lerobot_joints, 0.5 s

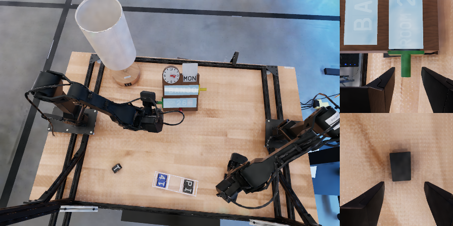R joints 41 104 62 -46 1 -120, -202 -216 43, -1 4 -100, -94 33 2, 45. L joints -6 99 49 -18 -46 7, 82 113 84, 69 -35 -64, -70 -6 -71, 30. Camera -241 29 905, 34 2 -94, 7 -100 0
{"right_j1.pos": 40.6, "right_j2.pos": 103.7, "right_j3.pos": 62.0, "right_j4.pos": -45.7, "right_j5.pos": 1.0, "right_j6.pos": -120.0, "right_grip.pos": 56, "left_j1.pos": -6.3, "left_j2.pos": 98.6, "left_j3.pos": 48.7, "left_j4.pos": -17.6, "left_j5.pos": -46.2, "left_j6.pos": 7.4, "left_grip.pos": 38}

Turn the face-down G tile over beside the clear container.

{"right_j1.pos": 42.0, "right_j2.pos": 103.6, "right_j3.pos": 62.0, "right_j4.pos": -47.5, "right_j5.pos": 0.3, "right_j6.pos": -122.4, "right_grip.pos": 57, "left_j1.pos": -6.3, "left_j2.pos": 98.6, "left_j3.pos": 48.7, "left_j4.pos": -17.6, "left_j5.pos": -46.2, "left_j6.pos": 7.4, "left_grip.pos": 39}
